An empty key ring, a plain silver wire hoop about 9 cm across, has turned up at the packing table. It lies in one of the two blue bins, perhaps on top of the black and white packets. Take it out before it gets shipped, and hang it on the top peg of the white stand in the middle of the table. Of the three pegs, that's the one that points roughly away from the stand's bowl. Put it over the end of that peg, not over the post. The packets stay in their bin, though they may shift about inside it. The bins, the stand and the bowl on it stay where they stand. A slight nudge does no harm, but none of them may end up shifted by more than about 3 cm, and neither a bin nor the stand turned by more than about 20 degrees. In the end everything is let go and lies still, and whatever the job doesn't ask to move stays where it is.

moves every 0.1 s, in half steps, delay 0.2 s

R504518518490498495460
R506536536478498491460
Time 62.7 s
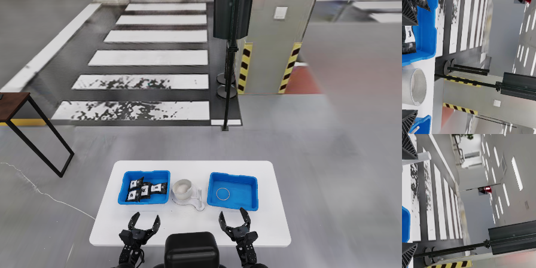C549 R530767359476497597595519524108e543756214 L427775358524514596596484479108e423752213

R511536549475498488460e573526546
R510536554475498488460e589528560
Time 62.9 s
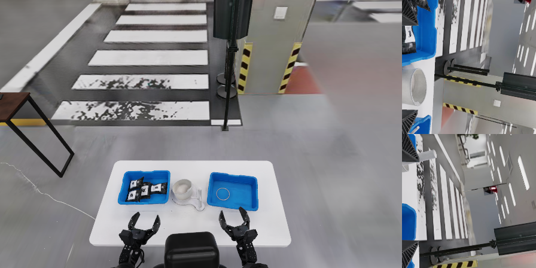C549 R531773363475507597595518523088e546757216 L427775358524514596596484479108e423752213

R502526542482496490460
R502526542482496490461
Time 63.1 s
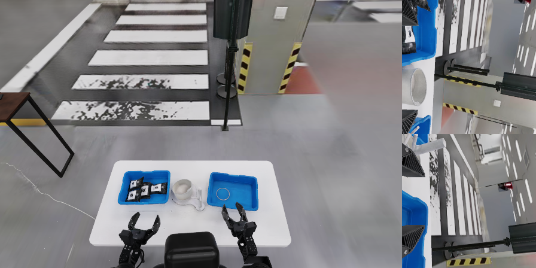C549 R533778368475518595596516522062e553760221 L427775358524514596596484479108e423752213

R506540549475496488474e555522578
R509522544482498491488e557514571
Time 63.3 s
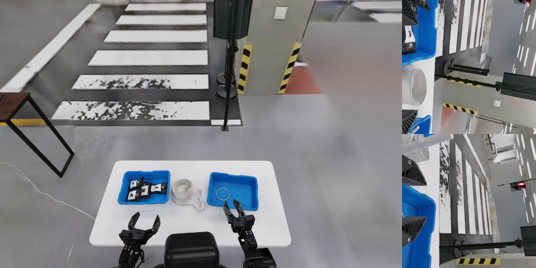C549 R533783373475529592597514522030e560763230 L427775358524514596596484479108e423752213

R506526542482496490500
R506546547473496488500
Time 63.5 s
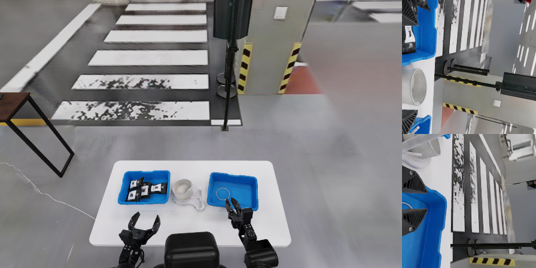C549 R534784376475533591597513521023e563764235 L427775358524514596596484479108e423752213

R507528544482498490500
R508526546482498490500
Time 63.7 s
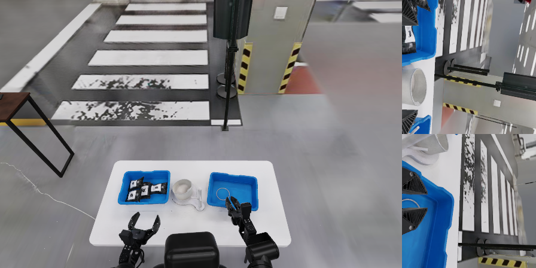C549 R534790380476545586597511522023e565766243 L427775358524514596596484479108e423752213

R508546546473496488500
R507526544482498490500e514500588
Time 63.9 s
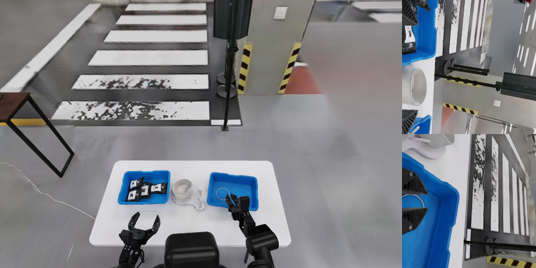C549 R535794384477552582597509522023e566767252 L427775358524514596596484479108e423752213

R507528544480498490500
R508546546473496488500
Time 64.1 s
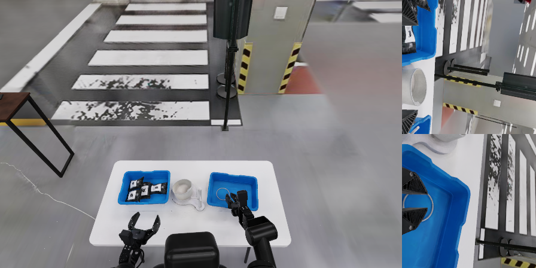C549 R536796389478558578597507522023e567768261 L427775358524514596596484479108e423752213

R509530544480498492500
R506532542480498490500
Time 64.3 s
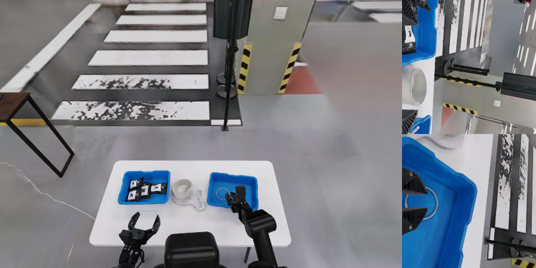C549 R537802392480567571597506522023e568767270 L427775358524514596596484479108e423752213

R507548544473498488500
R506532542480498490500
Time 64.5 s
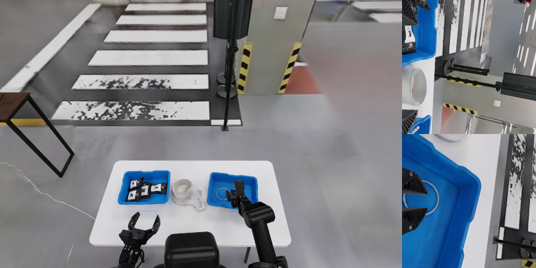C549 R538806396481573566597504523023e567765280 L427775358524514596596484479108e423752213

R505536539480498490500e503460582
R505548539475498490500e500450591
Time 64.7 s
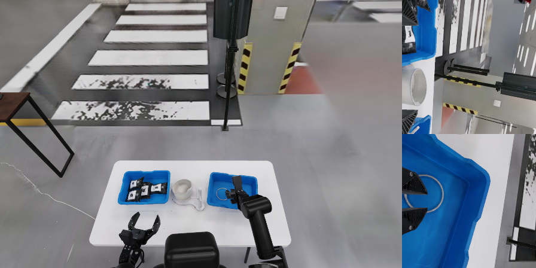C549 R538809401484578560597502523023e566762289 L427775358524514596596484479108e423752213

R511538537480498490500
R505532528490498495500
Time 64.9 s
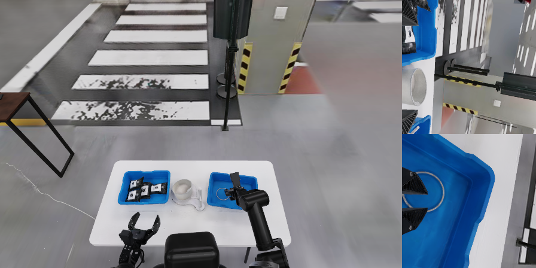C549 R539815404486584552597501523023e566758297 L427775358524514596596484479108e423752213

R503534520
R503532514
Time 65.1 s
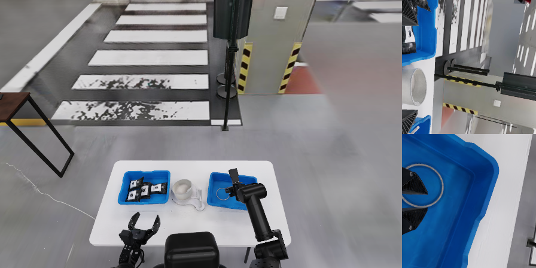C549 R539817407487586549597500524023e566755302 L427775358524514596596484479108e423752213

R501526510
R501520510
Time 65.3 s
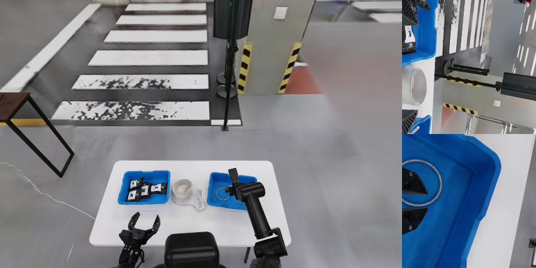C549 R540822409488587549597500524023e565754304 L427775358524514596596484479108e423752213

R501516508
R501512508e507490508
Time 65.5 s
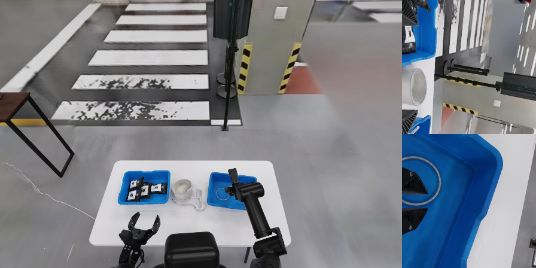C549 R540823410488587548597500524023e565754305 L427775358524514596596484479108e423752213

R500512506e507490508
R507514508
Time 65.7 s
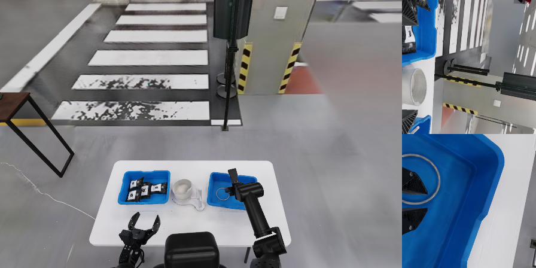C549 R539824410487586548597501524023e565753305 L427775358524514596596484479108e423752213

R503514508
R501508504
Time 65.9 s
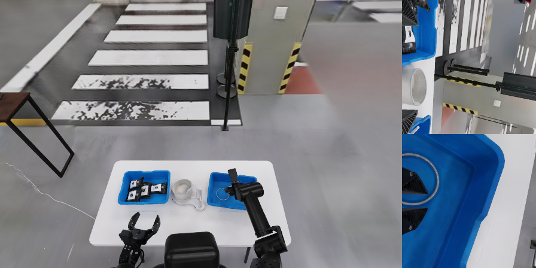C549 R540826411488587548597500524023e565752306 L427775358524514596596484479108e423752213

hold
hold
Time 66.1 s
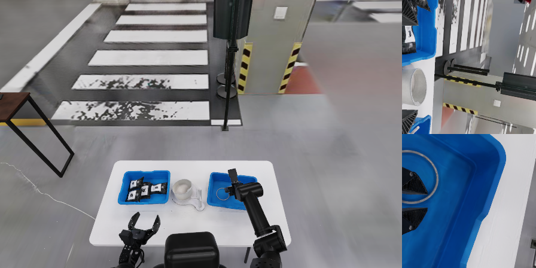C549 R540827411488587548597500524023e565752306 L427775358524514596596484479108e423752213

hold
R502504499
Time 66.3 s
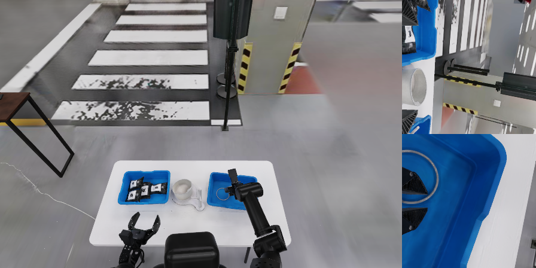C549 R540827412488587548597500524023e565752306 L427775358524514596596484479108e423752213

R505510496
R506514494
R506518494
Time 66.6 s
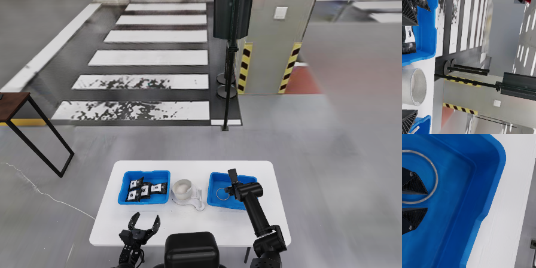C549 R540827412487586549597500524023e565752306 L427775358524514596596484479108e423752213

R502518495
R501516497
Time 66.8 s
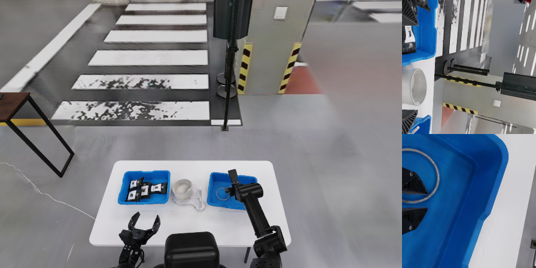C549 R540829411488586549597500524023e565753306 L427775358524514596596484479108e423752213

R501516496
R499516498
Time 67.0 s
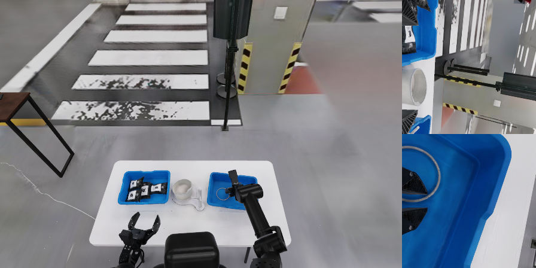C549 R541830411488586549597500524023e565753306 L427775358524514596596484479108e423752213

R499514498
R499514496
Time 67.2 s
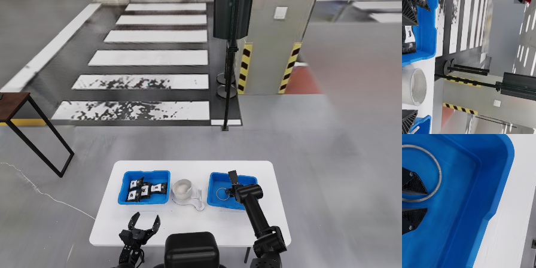C549 R541831411488586549597500524023e565753306 L427775358524514596596484479108e423752213

R499514498
R499514498
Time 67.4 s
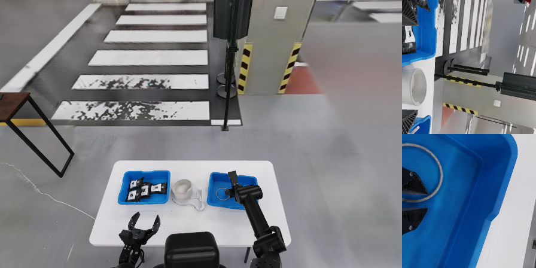C549 R541832411488586549597500524023e564753306 L427775358524514596596484479108e423752213

R499516498
R501520496
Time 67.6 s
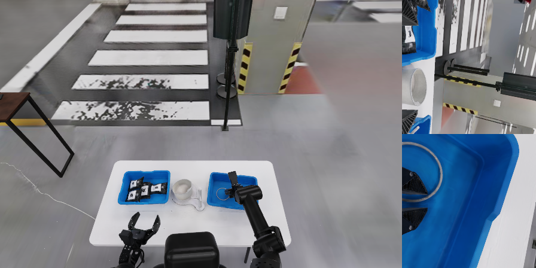C549 R540833412487586549597500524023e564753306 L427775358524514596596484479108e423752213

R500500500500500500500
R500500500
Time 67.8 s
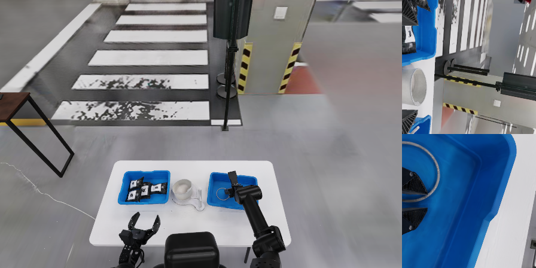C549 R540833413487585550597500524023e564753306 L427775358524514596596484479108e423752213

hold
hold
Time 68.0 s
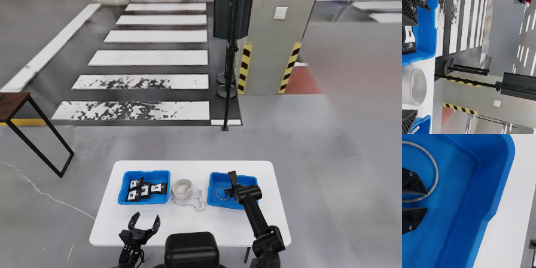C549 R540833413487586550597500524023e564753306 L427775358524514596596484479108e423752213

R499502498500500500477
R499502498500500500477
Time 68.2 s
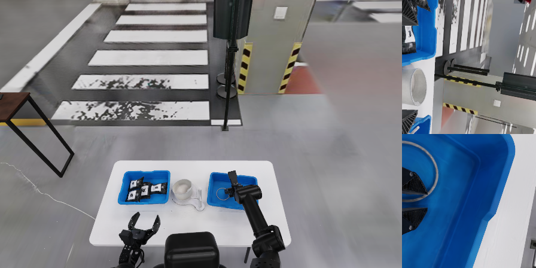C549 R540833413487586550597500524023e564753307 L427775358524514596596484479108e423752213

R501502497500500500486
R501504497500500500495
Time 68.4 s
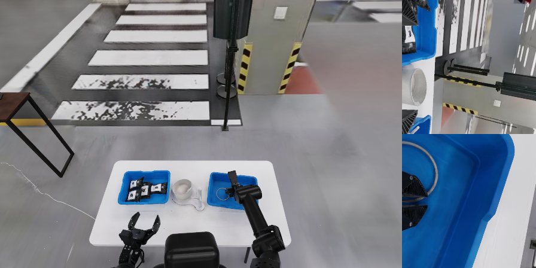C549 R540833413487586550597500524006e564753307 L427775358524514596596484479108e423752213

R501504497
R501504497
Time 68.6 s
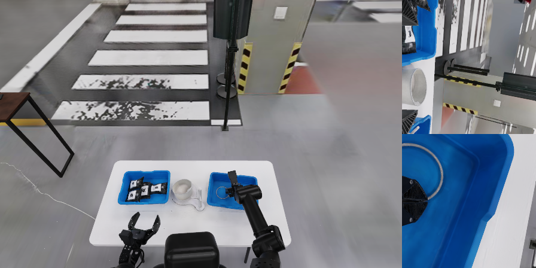C549 R540833413487585550597500524005e564753307 L427775358524514596596484479108e423752213

R501482497
R501460497
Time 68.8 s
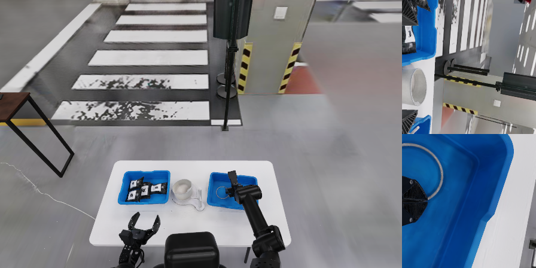C549 R540833413487585550597500524005e564753306 L427775358524514596596484479108e423752213

R490424489517498505496
R477400476532494508496
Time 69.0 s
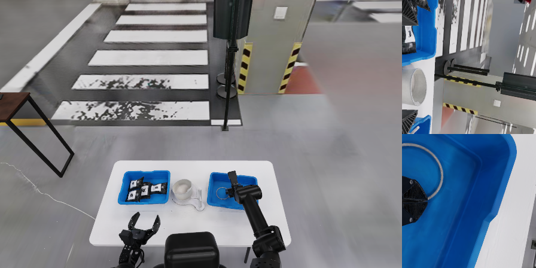C549 R540831412488586549597500524005e565753305 L427775358524514596596484479108e423752213

R466414446532492508496
R457422437533492510496
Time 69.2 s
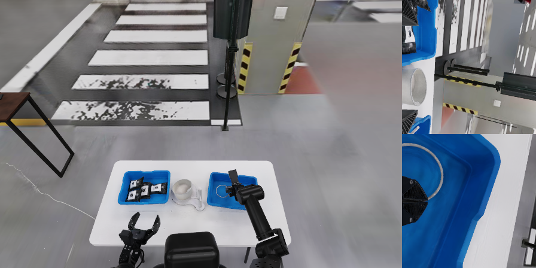C549 R539821410485580558597500526005e569756298 L427775358524514596596484479108e423752213

R453428427535492509496
R455434420535492509496
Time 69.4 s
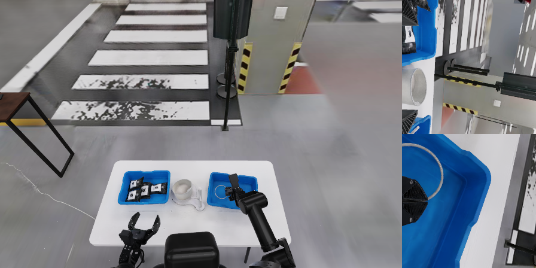C549 R534813404481572566596499529005e574760286 L427775358524514596596484479108e423752213

R458446428528492507496
R468458439523494507496
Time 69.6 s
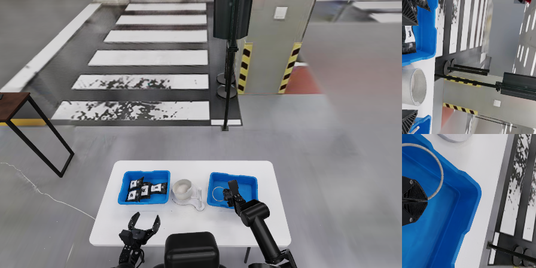C549 R529806396477562575595499531005e577762274 L427775358524514596596484479108e423752213

R471458447523496507496
R471464442523496505496
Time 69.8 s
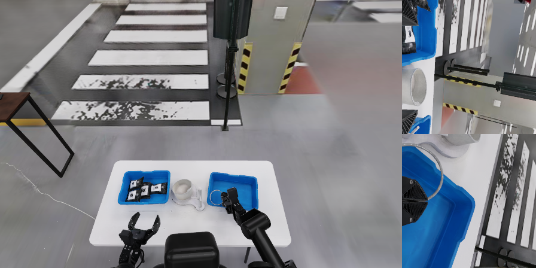C549 R526800388473553580594498533005e580762263 L427775358524514596596484479108e423752213

R471464440523494505496
R471470442519494506496
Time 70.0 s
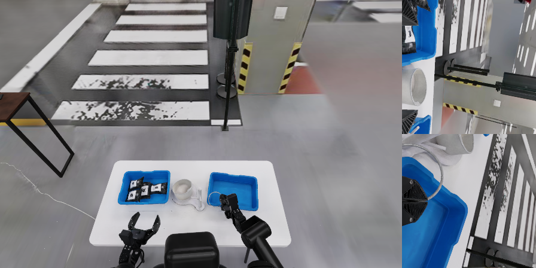C549 R524797384472548583594496534005e581761257 L427775358524514596596484479108e423752213

R481480462512496504496
R484482472510496503496
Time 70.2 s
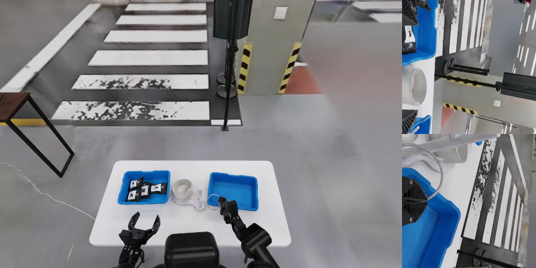C549 R521794378470541586593495535005e582760251 L427775358524514596596484479108e423752213

R484478474511498502496
R484484472510498503496e495494468
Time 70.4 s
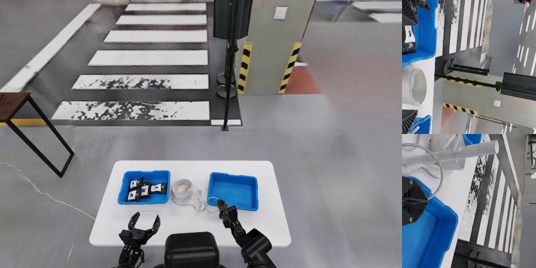C549 R520793376468538587593495536005e583758247 L427775358524514596596484479108e423752213

R486486477510498503496
R490484484508498504496
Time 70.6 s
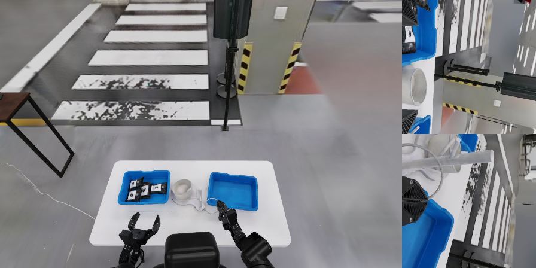C549 R518792372468535588593494537005e583758244 L427775358524514596596484479108e423752213

R491488486505498502496
R492488488507498502496
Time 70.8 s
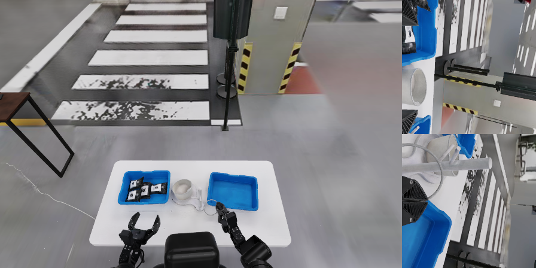C549 R517791370467532589593494537005e582757242 L427775358524514596596484479108e423752213

R492488490507498502496
R494492489
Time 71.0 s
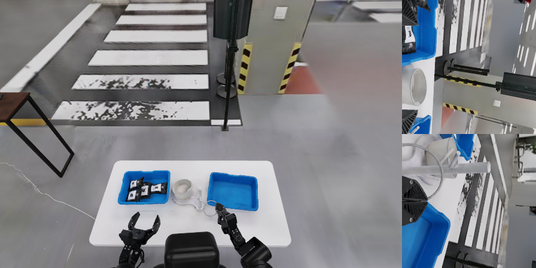C549 R516790369466530589593494537005e583757240 L427775358524514596596484479108e423752213

R494490489504498501496
R496488495
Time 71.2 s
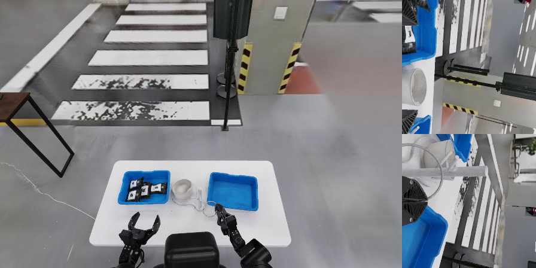C549 R516790368466529589592494538005e583756239 L427775358524514596596484479108e423752213

R498494501
R499494503
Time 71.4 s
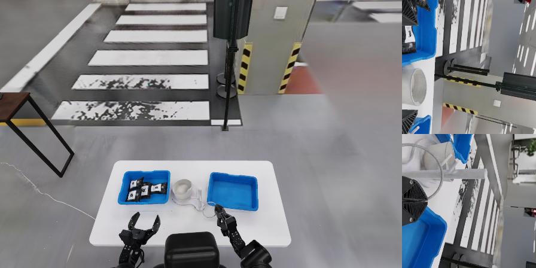C549 R516789367465528589592493538005e583756239 L427775358524514596596484479108e423752213

R499494503
R499494503
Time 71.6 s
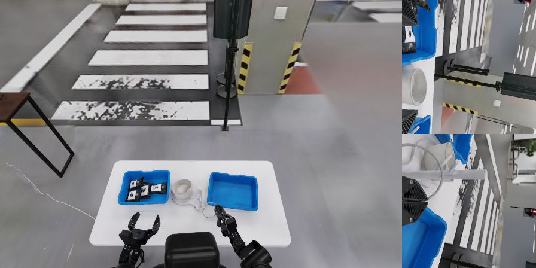C549 R515789367465528589592493538005e583756238 L427775358524514596596484479108e423752213

R499494503
R499494503
R501496502
hold
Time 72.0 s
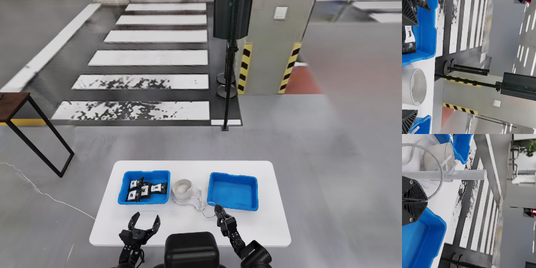C549 R516787367466525591593492536005e582756238 L427775358524514596596484479108e423752213

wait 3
R487474488514510504496
R474448475525518506496
R449460482525516510496
R441464508524516509496
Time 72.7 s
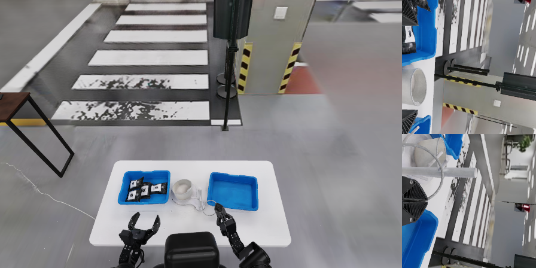C549 R514782366471517594595491531005e579757236 L427775358524514596596484479108e423752213

R454500531513510506496
R469528538
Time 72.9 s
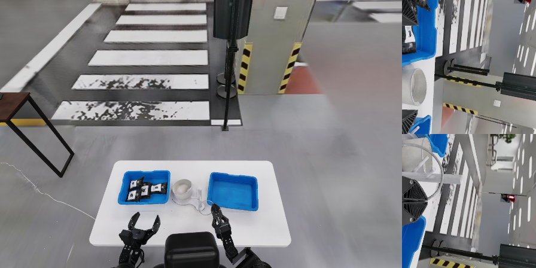C549 R508778366477507597597491524005e573760235 L427775358524514596596484479108e423752213

R488526527
R492524520
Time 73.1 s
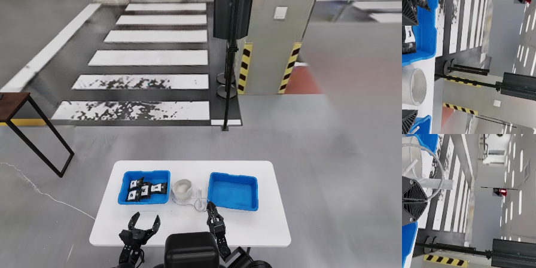C549 R505781370477506597597492523005e568764238 L427775358524514596596484479108e423752213

R494528519
R496532518
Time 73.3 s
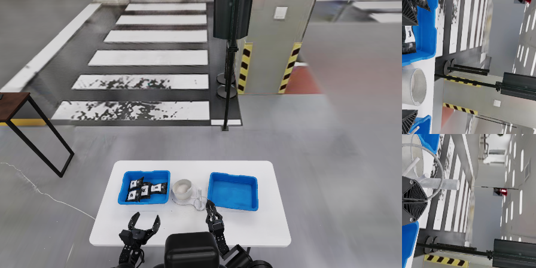C549 R504782372477505597597492523005e567765240 L427775358524514596596484479108e423752213

R496522512
R496520508
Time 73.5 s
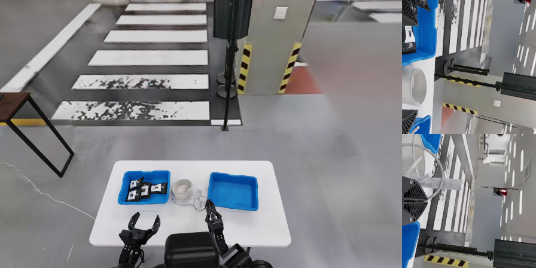C549 R504785374477506597597492523005e565766242 L427775358524514596596484479108e423752213

R496518506
R498518505
